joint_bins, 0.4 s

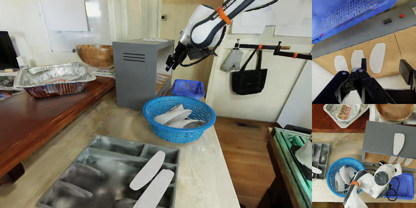R joints -18 15 -1 -119 1 165 0, 670 -229 199, 48 -17 -86, 33 95 0, 52. Camera 403 608 401, 35 -83 -44, -92 -40 4

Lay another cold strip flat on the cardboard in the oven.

123 100 124 147 146 89 106 154
